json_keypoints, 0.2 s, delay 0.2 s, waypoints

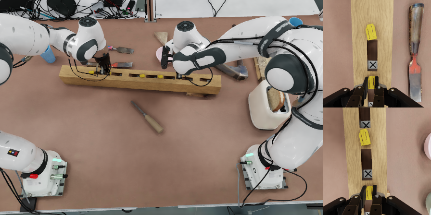R 442 -141 111, 0 0 -100, 99 -11 0, 17. L 483 247 103, 0 0 -100, 99 -11 0, 16. Camera -200 -24 1073, 43 -2 -90, -3 -100 1
{"right": {"points": [441.9, -141.4, 231.1, 424.0, -139.3, 111.1, 460.5, -143.5, 111.2]}, "left": {"points": [482.8, 246.7, 222.5, 500.5, 245.2, 102.5, 464.6, 249.2, 102.5]}}

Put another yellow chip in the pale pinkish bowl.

{"right": {"points": [442.6, -140.7, 231.1, 432.1, -140.2, 111.2, 452.4, -142.6, 111.1]}, "left": {"points": [482.2, 246.8, 223.1, 492.8, 245.3, 103.1, 472.5, 247.4, 103.0]}}
